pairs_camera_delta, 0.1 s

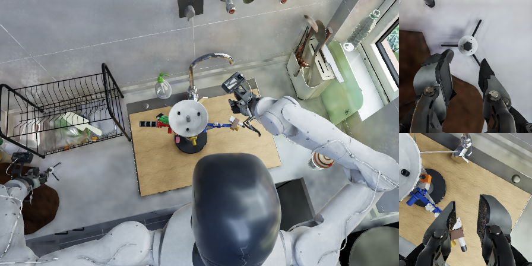R 121 -121 1004, -46 -29 84, 74 -64 18, 25. L -653 171 1169, 0 -20 98, 100 -3 0, 26. Camera 1243, -1 -32 -95

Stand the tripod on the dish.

R: position x=+0 y=+0 z=+0 grip=+1 | L: position x=+1 y=-2 z=+25 rotation rx=-0.2 ry=+0.1 rz=+0.0 grip=-1
